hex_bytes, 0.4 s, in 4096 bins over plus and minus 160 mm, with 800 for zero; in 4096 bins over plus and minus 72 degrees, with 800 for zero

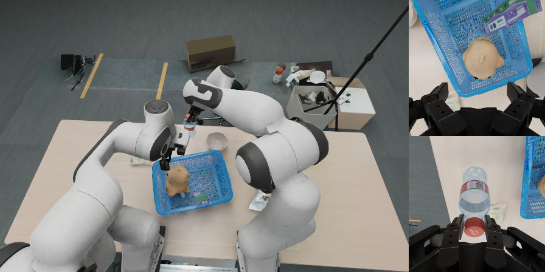R -77 883 677, -48 87 3, -6 0 -100, 30. L -146 851 438, -1 100 -1, -16 -1 -99, 85. Camera 1143, -1 84 54, 100 1 0

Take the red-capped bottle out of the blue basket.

9707FDA90800800800D908688299E37FE802808000
